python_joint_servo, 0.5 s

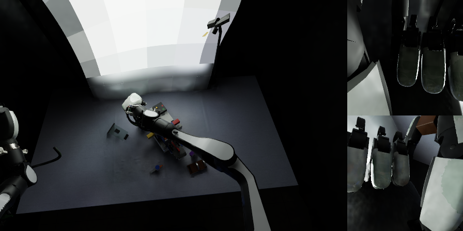R joints -11 -119 112 -53 -24 -22, 565 129 109, -24 45 -86, -89 -46 1, 22, tips 51 98 65, 57 53 70, 21 75 0, 32 74 -16, 44 72 -32. L joints 72 -21 60 120 65 41, 417 550 521, 4 79 61, 99 6 -13, 47, tips 36 -110 69, 39 -40 77, 15 -76 5, 31 -74 -7, 46 -73 -20. Camera 135 9 953, 45 -5 -89, -11 -99 0
right.servo_j([-0.185, -2.083, 1.958, -0.923, -0.415, -0.383])
right.gripper.move(0.022)
right.move_thumb(0.051, 0.098, 0.065)
right.move_index(0.057, 0.053, 0.070)
right.move_middle(0.021, 0.075, 0.000)
right.move_ring(0.032, 0.074, -0.016)
right.move_little(0.044, 0.072, -0.032)
left.servo_j([1.255, -0.364, 1.048, 2.088, 1.127, 0.712])
left.gripper.move(0.047)
left.move_thumb(0.036, -0.110, 0.069)
left.move_index(0.039, -0.040, 0.077)
left.move_middle(0.015, -0.076, 0.005)
left.move_ring(0.031, -0.074, -0.007)
left.move_little(0.046, -0.073, -0.020)

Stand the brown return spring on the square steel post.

right.servo_j([-0.189, -2.086, 1.965, -0.921, -0.411, -0.369])
right.gripper.move(0.000)
right.move_index(0.057, 0.052, 0.071)
left.gripper.move(0.053)
left.move_thumb(0.036, -0.109, 0.069)
left.move_index(0.039, -0.041, 0.077)
left.move_middle(0.016, -0.076, 0.005)
